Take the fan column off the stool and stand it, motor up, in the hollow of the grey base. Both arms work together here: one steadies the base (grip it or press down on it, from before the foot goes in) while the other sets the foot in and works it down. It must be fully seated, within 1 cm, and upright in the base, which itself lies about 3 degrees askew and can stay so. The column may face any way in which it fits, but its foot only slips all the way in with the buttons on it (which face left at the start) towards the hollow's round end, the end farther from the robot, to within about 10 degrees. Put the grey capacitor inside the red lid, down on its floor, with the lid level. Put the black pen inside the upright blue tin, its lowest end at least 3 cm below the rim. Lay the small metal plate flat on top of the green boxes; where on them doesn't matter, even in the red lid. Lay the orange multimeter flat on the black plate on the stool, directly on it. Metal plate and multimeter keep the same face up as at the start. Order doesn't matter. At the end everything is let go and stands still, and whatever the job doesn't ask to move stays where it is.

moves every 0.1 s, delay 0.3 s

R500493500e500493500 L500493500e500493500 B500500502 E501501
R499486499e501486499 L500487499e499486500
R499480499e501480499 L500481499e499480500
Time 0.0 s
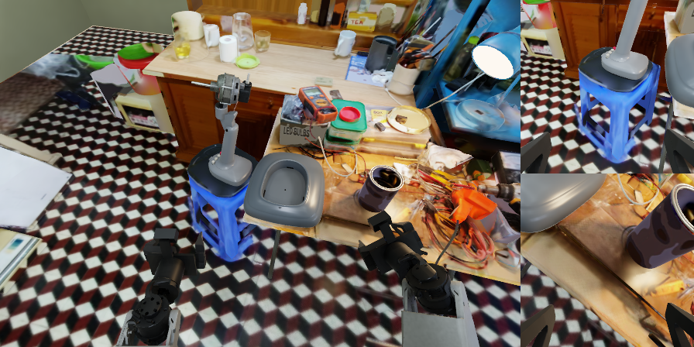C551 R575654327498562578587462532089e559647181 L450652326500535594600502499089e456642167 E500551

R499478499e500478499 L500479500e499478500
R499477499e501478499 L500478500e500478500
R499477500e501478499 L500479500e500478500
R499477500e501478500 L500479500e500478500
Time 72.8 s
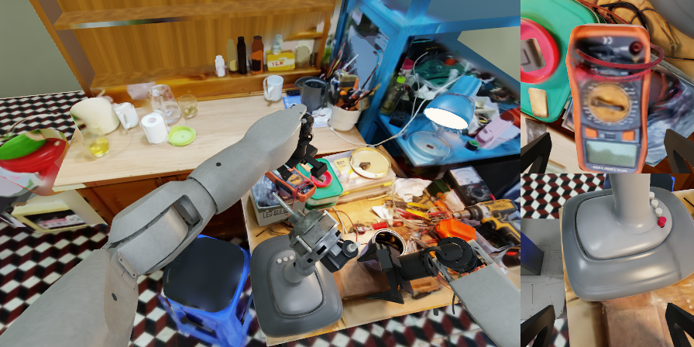C551 R567674306429571498498500600089e631633201 L526663386506600506427509432088e454608298 E500551

R499505499e500506500 L501504499e500504501
R499504500e500505500 L500503499e500504501
R499504500e500506500 L500503499e500505501
R499504500e501506500 L500504499e499505501
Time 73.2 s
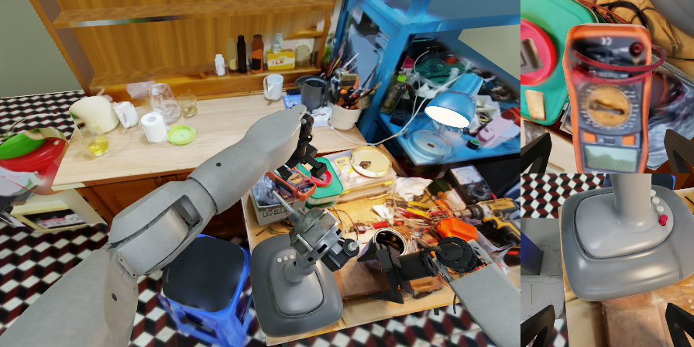C551 R568674303429571499498500600089e631632198 L528662384507600506426509433088e455608297 E500551

R499504500e501507500 L499505499e499506501
R499504500e501508500 L499505500e499507501
R500505499e501507500 L500505500e500506501
R499503499e500504500 L501503499e500503501
Re500503500 Le499502501
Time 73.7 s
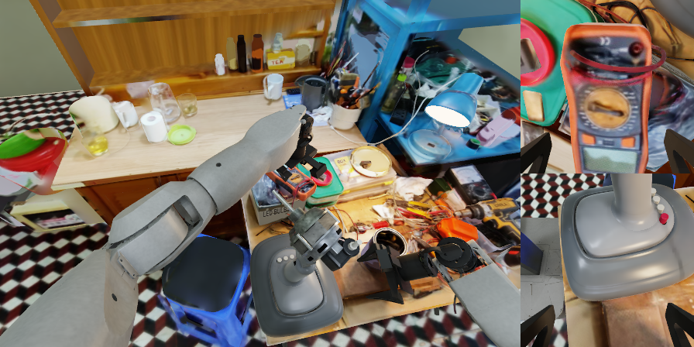C551 R568674303429571499499500600089e631632198 L528663384506600506426509433088e455608297 E500551

Re500503500 Le500502501
Re500503500 Le500501501
hold
hold
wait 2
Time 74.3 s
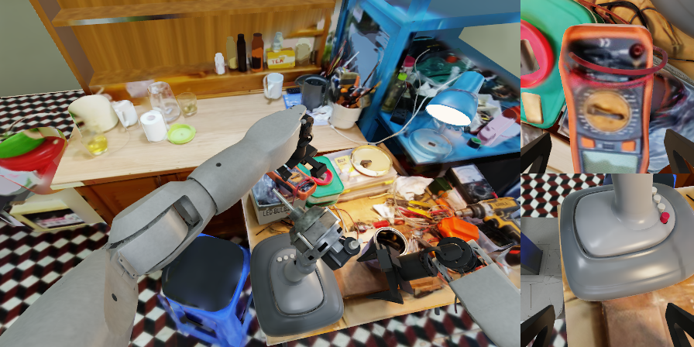C551 R567674303429571500499500600089e630632198 L528662384507600506426509434088e455608298 E500551

L500508500
L499516500
L499520500
L500521499
L503521498
L504519499
L502515499
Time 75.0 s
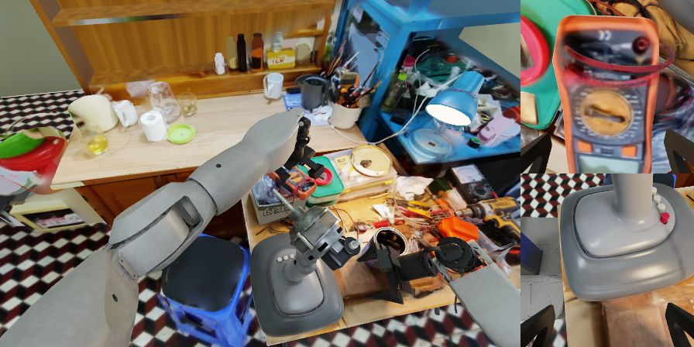C551 R567674303429571500499500600089e630632198 L527666385507600506427510433088e455608298 E500551

L501511499
L501508499
L501507500
L502505499500500501460
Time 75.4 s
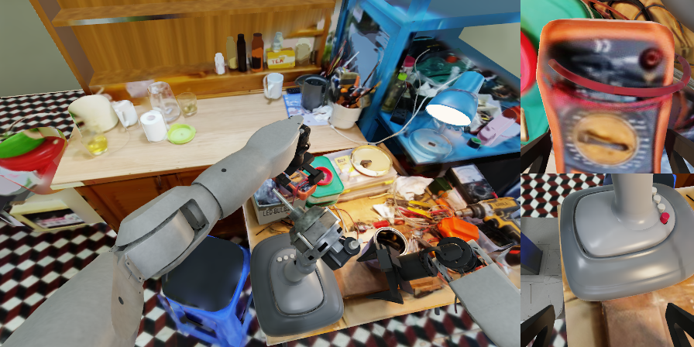C551 R567674303429571500499500600089e630632198 L528672385507600506427509433088e457609297 E500551

L501504499500500501460
L501503499500500500460
L501503499500500500460
L501503499500500500460
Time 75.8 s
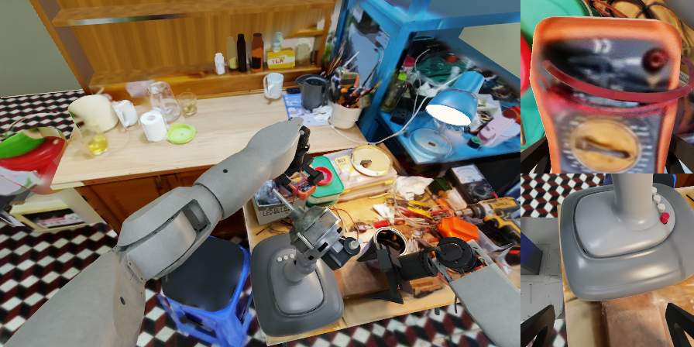C551 R567674303429571500499500600089e630632198 L528673385507600506427509433082e458609297 E500551

L501497499
L501490499
L500479499
L499470500e488489508
L484468496501498499490e470492504
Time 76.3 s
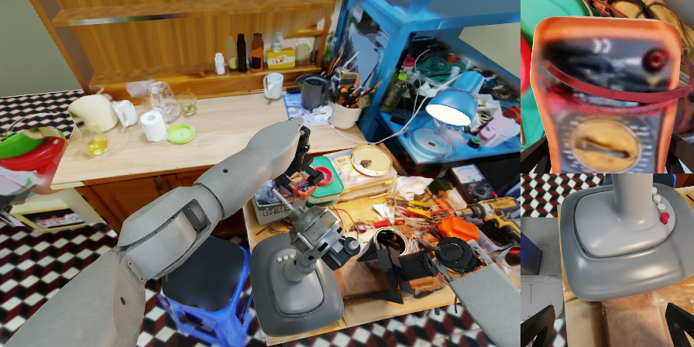C551 R567674303429571500499500600089e630632198 L528673385506600506427509433082e457609297 E500551

L464469492501495500490
L444485485500492501490
L436500480500491501490
L436508474499492501490
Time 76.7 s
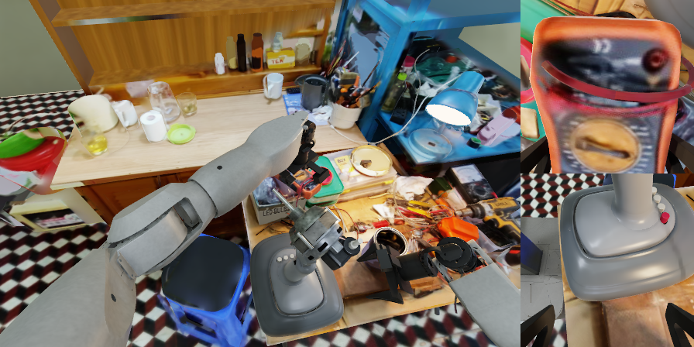C551 R567674303429571500499500600089e630632198 L529663381507600506427509433082e451608297 E500551

L439506473498492501490e439500477
L441502475499492501490e441494478
L439496479500492501490
L438497478501491500490
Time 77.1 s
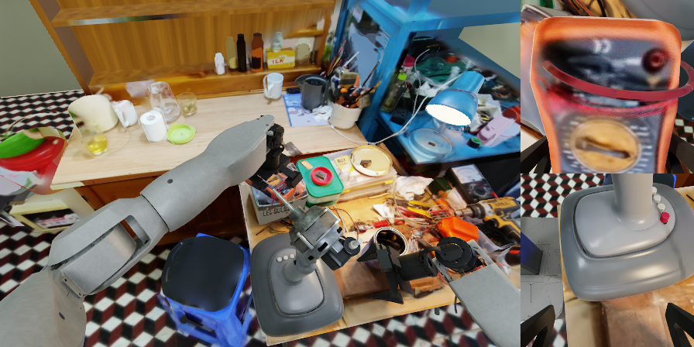C551 R567674303429571500499500600089e630632198 L505663372505600505435507424082e429611290 E500551

L439503474500491500490
L439512473499491501490e450491467
L441517475498490501490e455490468
L446522480499490500490
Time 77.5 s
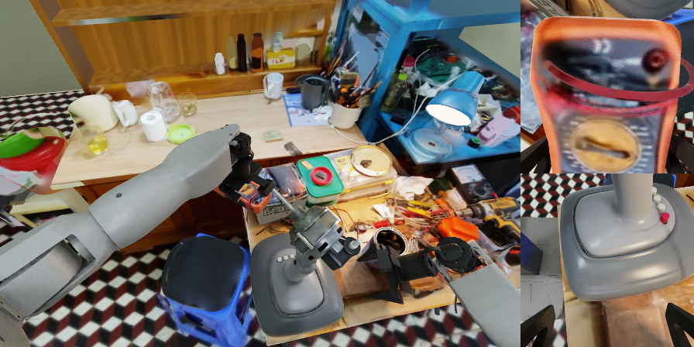C551 R567674303429571500499500600089e630632198 L485662363505600505444507418082e410609281 E500551

L451529482500490500490
L460542483499490501490
L469550483498491500490
L479555487499492500490
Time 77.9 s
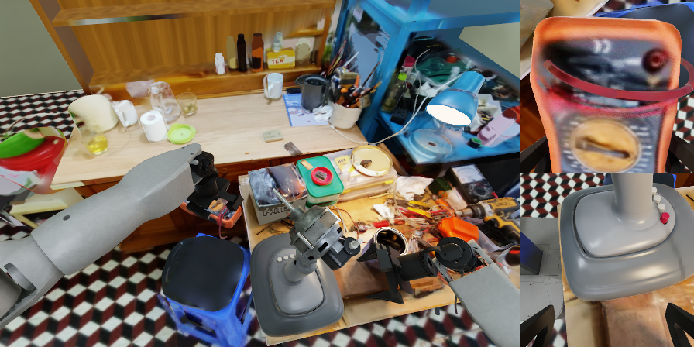C551 R567674303429571500499500600089e630632198 L462670354503600504456505410082e394607268 E500551

L482557489499492500490
L485554492499492500490
L488553493499492500490
L493547495499495500490
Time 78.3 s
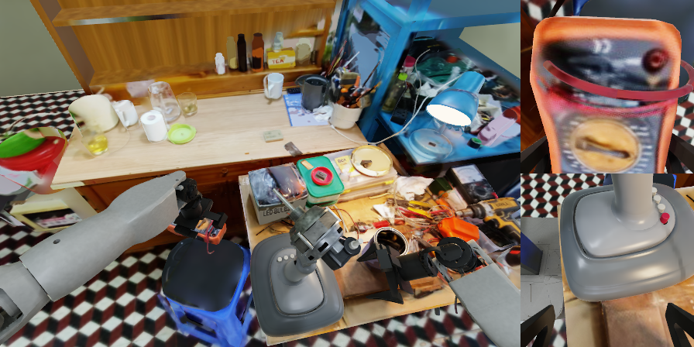C551 R567674303429571500499500600089e630632198 L450691348502600503467503406082e390611259 E500551

L496541497499497499490
L500537500
L502535502
L503534501
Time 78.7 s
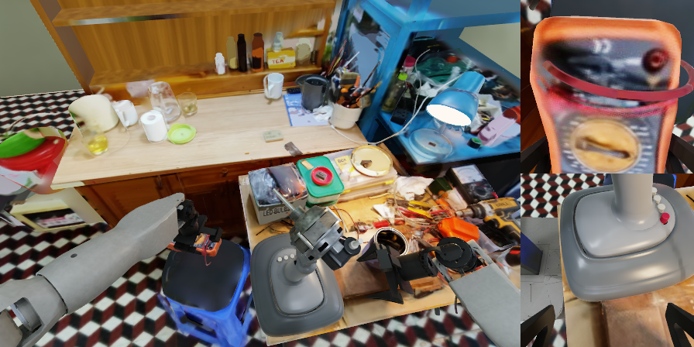C551 R567674303429571500499500600089e630632198 L445711346501600502476502403082e395617256 E500551

L503533501e521517500
L502525502e518514500
L503519501
L504508501
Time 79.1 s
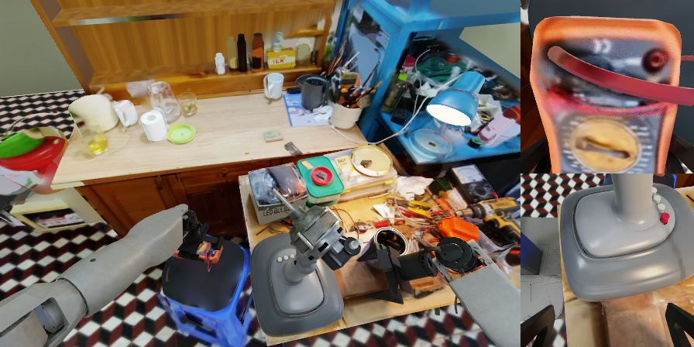C551 R567674303429571500499500600089e630632198 L445726345502600502477502403082e401622257 E500551

L501501504
L500498504
L500498504
L499498504
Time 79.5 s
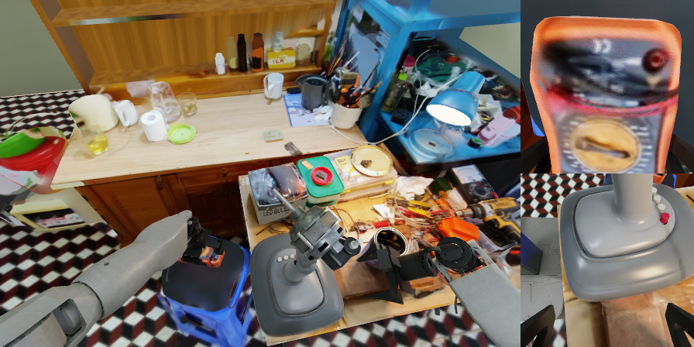C551 R567674303429571500499500600089e630632198 L446732345503600501477502403082e406626257 E500551

L500498504
L500498504
L500499503
L500499502
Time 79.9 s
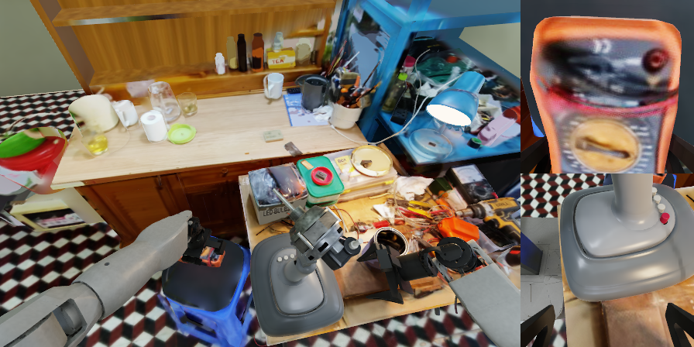C551 R567674303429571500499500600089e630632198 L446732345503600501477502403082e406626257 E500551

hold
hold
hold
hold
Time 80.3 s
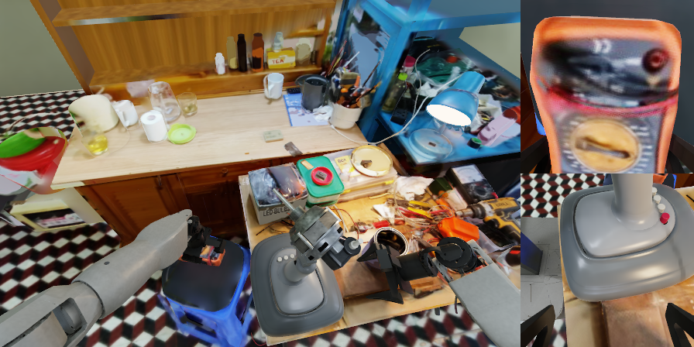C551 R567674303429571500499500600089e630632198 L446732346503600502477502403082e406626257 E500551

L500509500501501501490
L499518499
L498522497501501500490
L502521496
L503516496
L502512498
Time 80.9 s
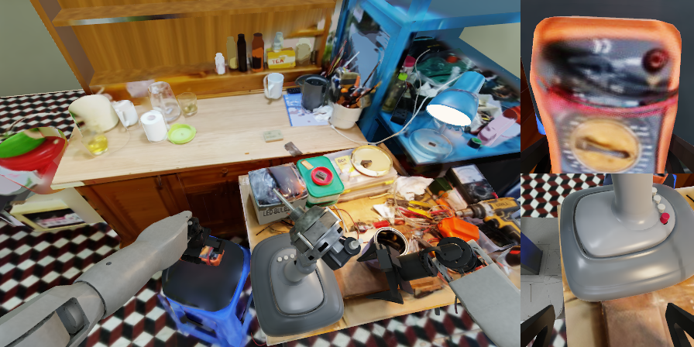C551 R567674303429571500499500600089e630632198 L445735347502600504476504403082e407627257 E500551

L501509499
L500509499
L500508499
L501508499
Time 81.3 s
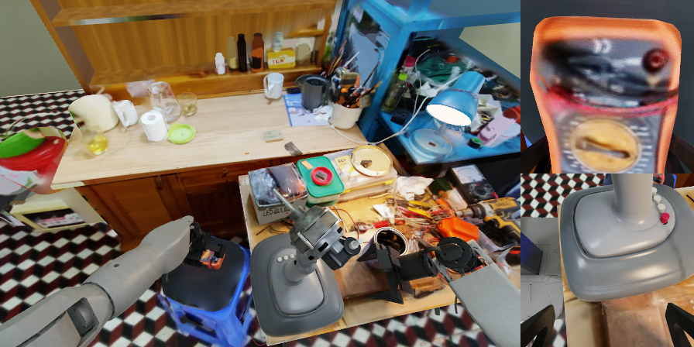C551 R567674303429571500499500600089e630632198 L445740346503600504476504403082e410628257 E500551

L501505499500500500514
L501503499500500500509
L501503499500500500508
L500503498
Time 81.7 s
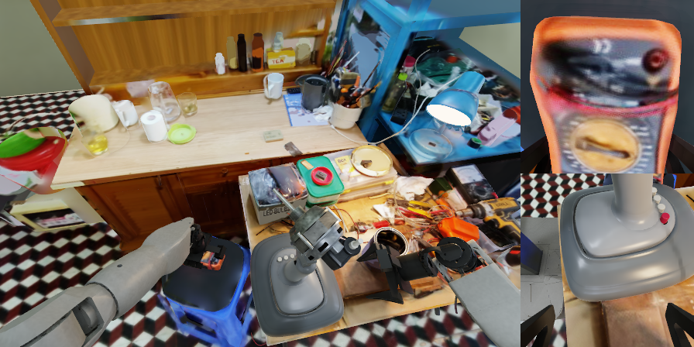C551 R567674303429571500499500600089e630632198 L445742346502600504476504403082e412629258 E500551

L500503498
L500503498
L500503498
L501502498
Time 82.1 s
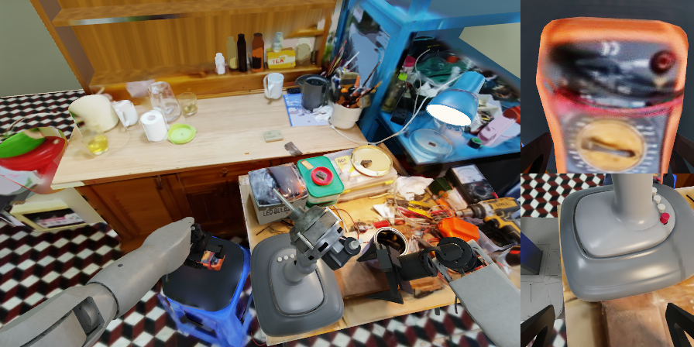C551 R567674303429571500499500600089e630632198 L445742346503600504476505403088e412629258 E500551

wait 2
L499502500
L499492500
L500481500
L500471500
L495467499
L491462497
L492460494
L493462493
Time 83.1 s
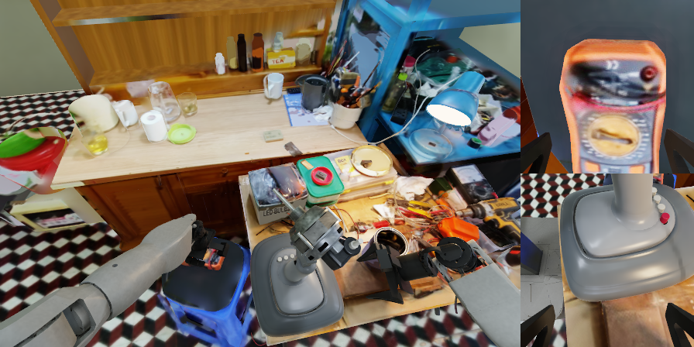C551 R567674303429571500499500600089e630632198 L448735346504600505474505403089e408627257 E500551

L493466493
L494476493
L495484495
L497494496
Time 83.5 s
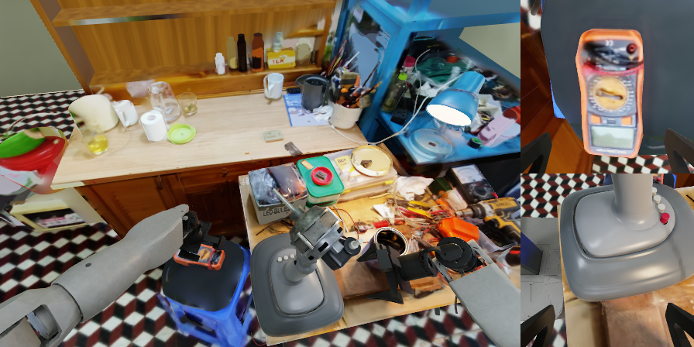C551 R567674303429571500499500600089e630632198 L447719345503600505475506403089e398622254 E500551

L498499497
L499501498
L499501497
L500502497
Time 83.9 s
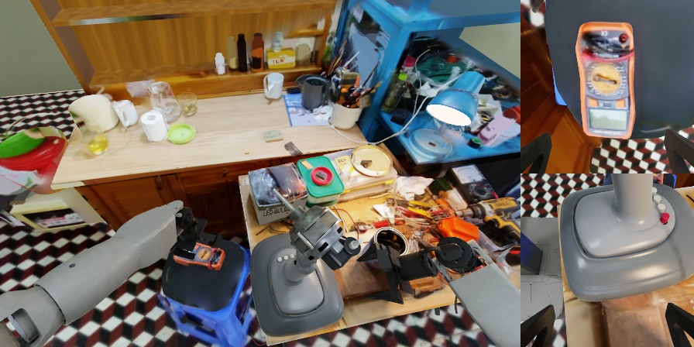C551 R567674303429571500499500600089e630632198 L445713344503600505475506403089e394619253 E500551

L500502498
L500501499
L499501499
hold
hold
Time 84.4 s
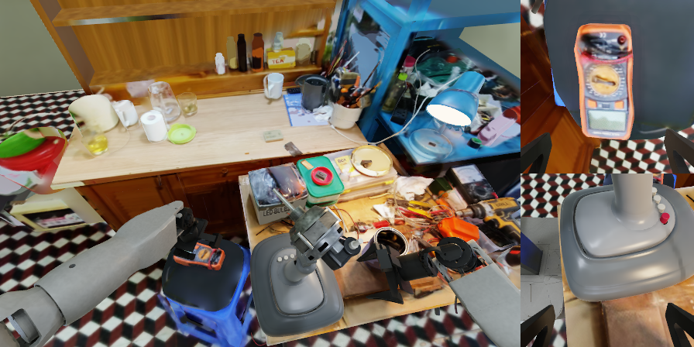C551 R567674303429571500499500600089e630632198 L445713343503600505475505403089e394619252 E500551

hold
hold
hold
hold
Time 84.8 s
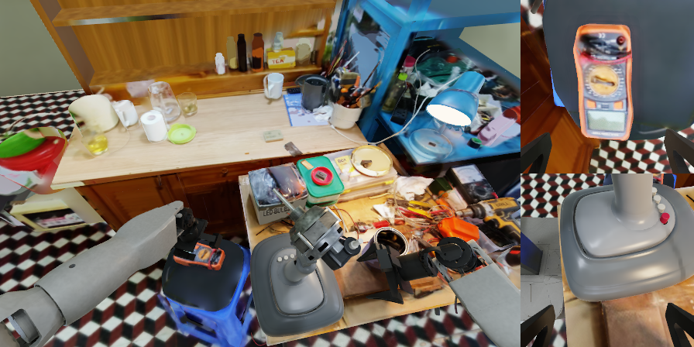C551 R567674303429571500499500600089e630632198 L445713343503600505475505403089e394619252 E500551

hold
hold
hold
hold
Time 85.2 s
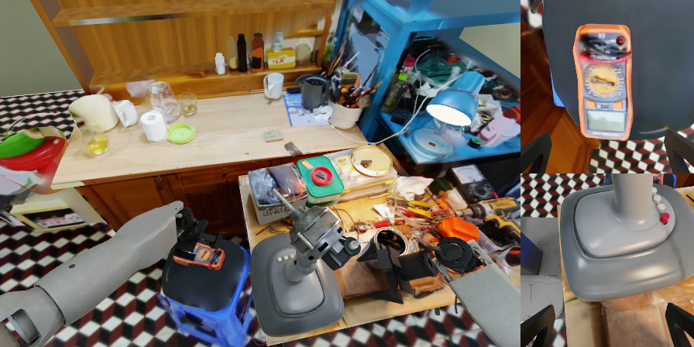C551 R567674303429571500499500600089e630632198 L445713343503600505475505403089e394619252 E500551

hold
hold
hold
hold
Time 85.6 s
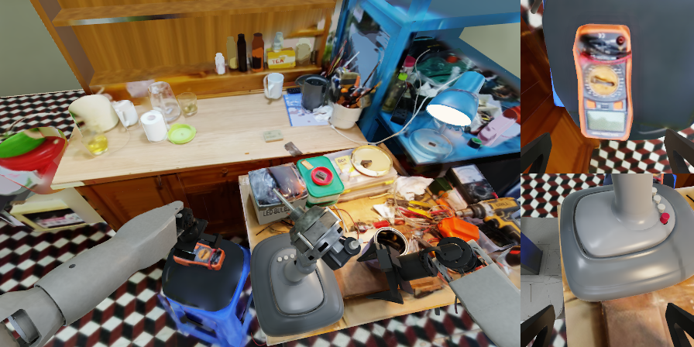C551 R567674303429571500499500600089e630632198 L445713343503600505475505403089e394619252 E500551

done
